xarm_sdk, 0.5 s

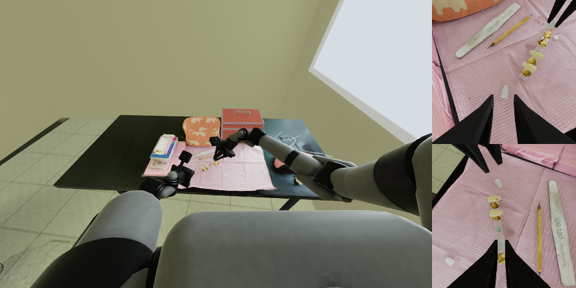R 491 61 56, -25 64 -73, 93 37 1, 9. L 424 181 40, 66 -35 -66, -47 -88 0, 24. Base. Camera 64 59 600, 70 0 -72, 0 -100 0
right.set_servo_cartesian([491.5, 61.3, 55.7, 179.3, -43.0, 112.3])
right.set_gripper_position(80)
left.set_servo_cartesian([424.3, 180.9, 39.6, 180.0, -48.3, -28.0])
left.set_gripper_position(227)
base.move(0.0, 0.0, 0.0)

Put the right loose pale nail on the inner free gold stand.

right.set_servo_cartesian([490.0, 62.2, 49.1, 179.9, -43.2, 112.0])
right.set_gripper_position(43)
left.set_servo_cartesian([424.2, 180.9, 39.6, 180.0, -48.3, -28.1])
left.set_gripper_position(238)
base.move(-0.1, 0.0, 0.0)
